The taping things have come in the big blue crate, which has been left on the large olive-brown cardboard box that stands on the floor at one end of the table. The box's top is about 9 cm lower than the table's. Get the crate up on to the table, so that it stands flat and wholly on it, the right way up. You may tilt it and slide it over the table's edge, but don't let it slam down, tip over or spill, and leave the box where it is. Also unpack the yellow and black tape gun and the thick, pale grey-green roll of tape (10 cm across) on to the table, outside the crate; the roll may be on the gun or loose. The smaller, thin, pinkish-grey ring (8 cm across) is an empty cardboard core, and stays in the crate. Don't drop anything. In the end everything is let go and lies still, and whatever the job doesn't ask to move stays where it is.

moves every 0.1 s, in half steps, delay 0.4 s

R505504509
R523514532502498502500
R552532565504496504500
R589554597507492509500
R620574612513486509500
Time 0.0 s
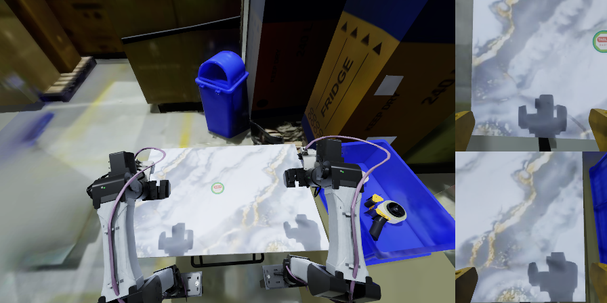C551 R569651338498588547600499506094 L431654327496590543600500509094

R650586612521480510500
R672590598531476507500
R684590575540476502500
R678586549543476496500
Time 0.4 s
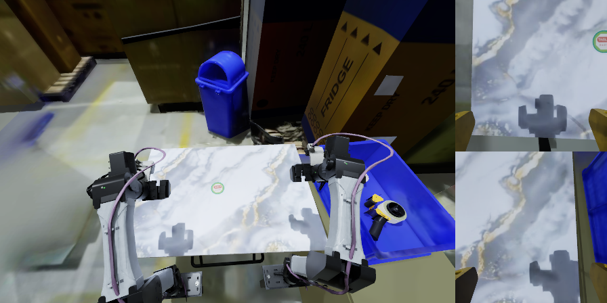C551 R581657346498588547600502502094 L431654327496590543600500509094

R658574527543476492500
R625556514541476490500
R577534511533478491500
R529512513523480494500
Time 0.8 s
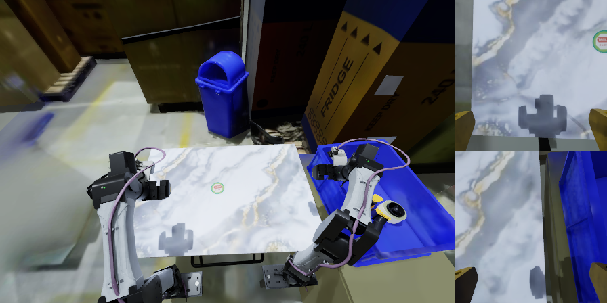C551 R612675357493584554600507502094 L431654327496590543600500509094

R496498518516482497500
R484496517512486501500
R483500510508490505500
R483502508505492507500
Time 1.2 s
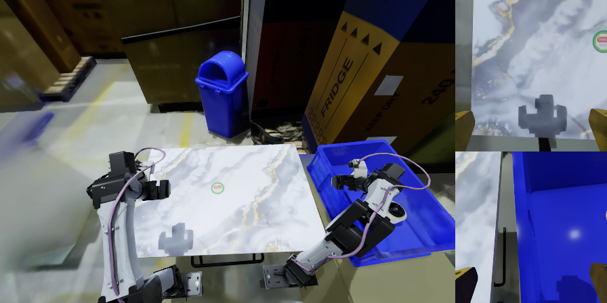C551 R636686356495575566600501506094 L431654327496590543600500509094

R483504506503492506500
R486506505501494506500
R488508503499496506500
R492508499
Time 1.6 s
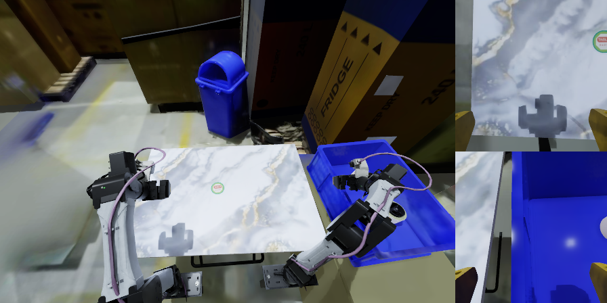C551 R636685358494573568600499510094 L431654327496590543600500509094

R494508497
R496506498
R498504498
hold
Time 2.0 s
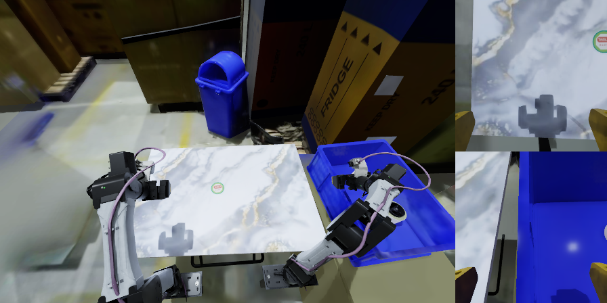C551 R634685359491571569599500513094 L431654327496590543600500509094

hold
hold
R492522499500502500476
R484540497502504502476
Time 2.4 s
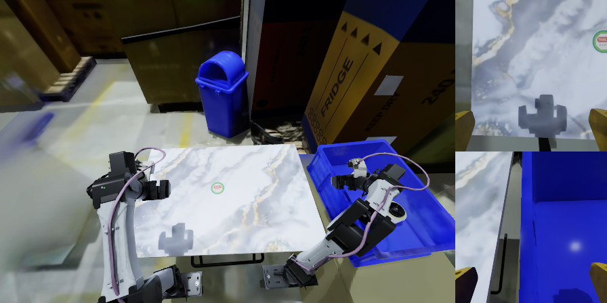C551 R634685358490572569599502513094 L431654327496590543600500509094

R482542498502506502487
R495518510506506497500
R510494521511506489500
R514488521511506487500
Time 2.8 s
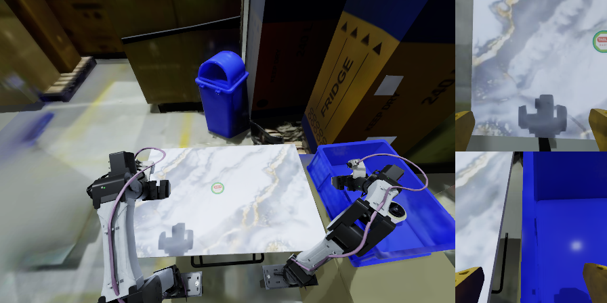C551 R632691357487573567599505513071 L431654327496590543600500509094

R515488515509504489500
R515488513507504491500
R515490513507504491500
R513496513505504492500
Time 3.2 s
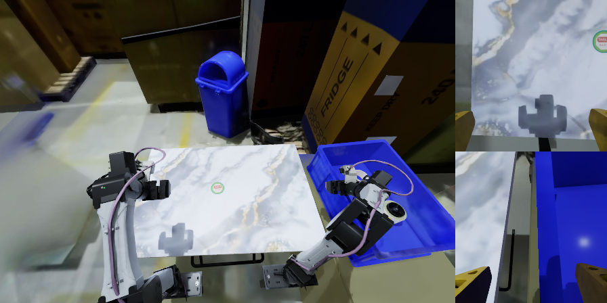C551 R629697358486573567599508512070 L431654327496590543600500509094

R511502513505504494500
R511506513503504494500
R511506509503504494500
R511504507500504496500
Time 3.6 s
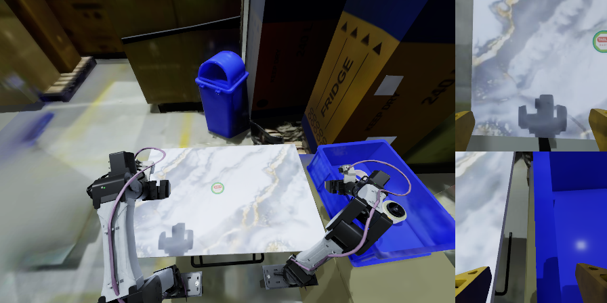C551 R629698359487572568599506512070 L431654327496590543600500509094

R514498505500506496500
R514496505500506496500
R514496505500504496500
R514498503501504494500
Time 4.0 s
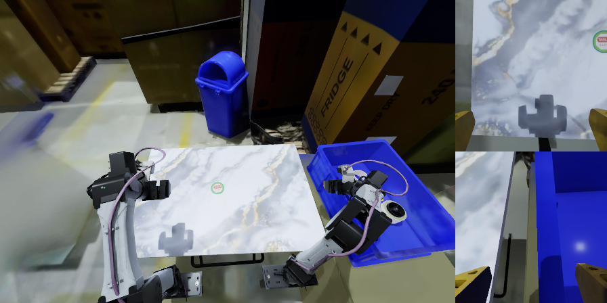C551 R629699360488571569599505513070 L431654327496590543600500509094

R514498503501504494500
R510496503
R506498503
R504498500
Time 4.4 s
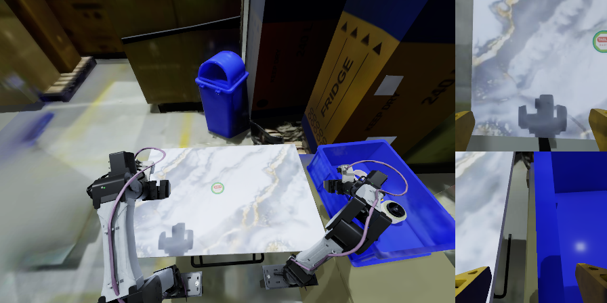C551 R629699361488571569599505512070 L431654327496590543600500509094

hold
hold
hold
R500498500500500500460
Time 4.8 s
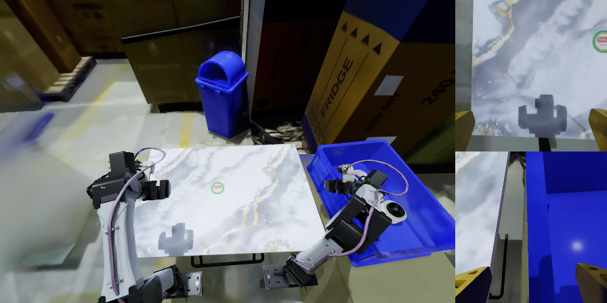C551 R630699361491571569599503510070 L431654327496590543600500509094

R500498500502500500460
R500498500502500500460
R500498500500500500469
R496498498500500502479
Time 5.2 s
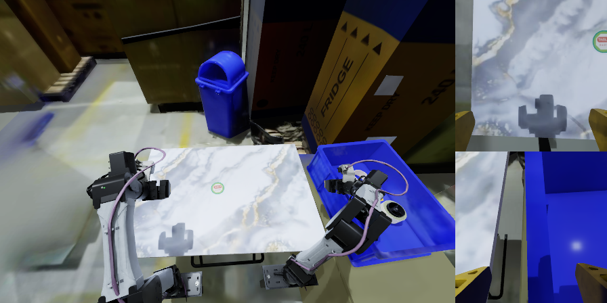C551 R630699361491572569599503510060 L431654327496590543600500509094

R490500497499500508487
R490500497499500508487
R490500497499500508487
R500474498499502514490
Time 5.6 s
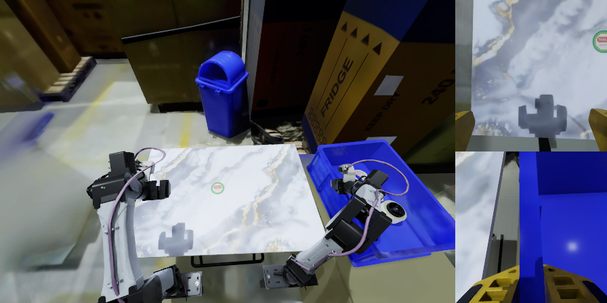C551 R632699361493571570599500510014 L431654327496590543600500509094

R512448501498506520490
R520422502499508528490
R520406504501510532490
R514398499500512538490
R509392495502516540490
R499384492502518544490
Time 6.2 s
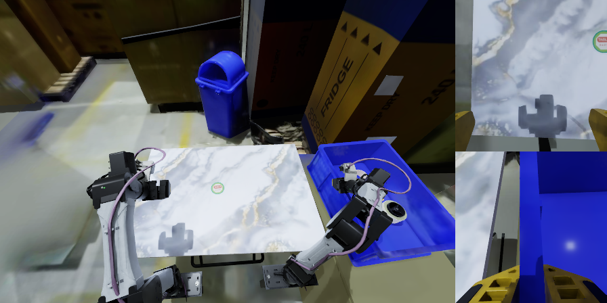C551 R633697362491573568599502511014 L431654327496590543600500509094

R489376487504520547490
R481392484504520543490
R472412479505518537490
R470426479505518531490
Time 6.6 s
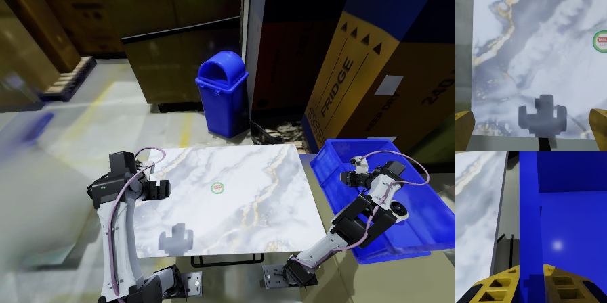C551 R638687363485573567599512509014 L431654327496590543600500509094

R470432481505516529490
R470432481505516529490
R470432481505516529490
R469434483505516529490
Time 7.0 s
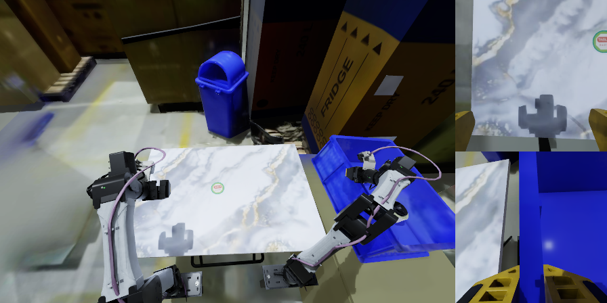C551 R641681364482572567598518507014 L431654327496590543600500509094

R471438485505516529490
R473446487506514527490
R477454492504514522490
R482468498504510518490
R489482507505506513490
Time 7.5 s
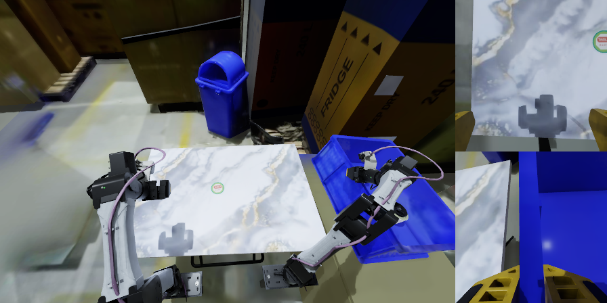C551 R640679363481572567598520506014 L431654327496590543600500509094

R499496512505504509490
R501504514506500505490
R503506512506500503490
R501506512
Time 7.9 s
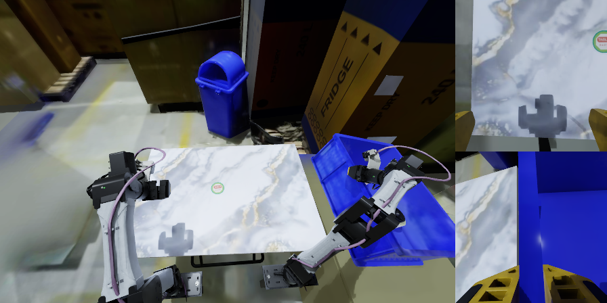C551 R637672360479570568596528500014 L431654327496590543600500509094

R501506512
R501506512
R501506510
R499506510
